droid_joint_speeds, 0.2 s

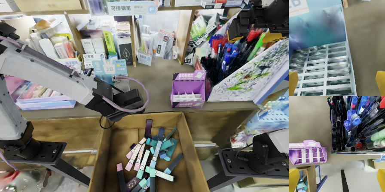R joints 15 77 99 -83 8 14, 277 -349 328, 51 0 -86, -1 -100 0, 94. L joints -75 109 61 -26 -63 -59, 240 96 97, 90 11 -42, 3 -98 -20, 93. Camera -157 -43 499, 69 6 -72, 6 -100 -2

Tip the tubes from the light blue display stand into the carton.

[0.00, 0.00, 0.00, 0.00, 0.00, 0.00, 0.00, -0.10, -0.07, 0.21, -0.45, -0.03, -0.24, 0.00]
